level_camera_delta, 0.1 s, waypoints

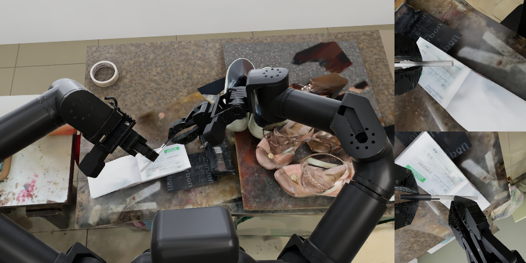R -66 898 367, -74 66 -15, -64 -60 48, 12. L -123 898 310, 35 94 0, -72 27 64, 7. Camera 990, 1 92 40, 100 -1 0

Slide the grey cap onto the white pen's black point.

R499499499500500500488 L501499501501500500493
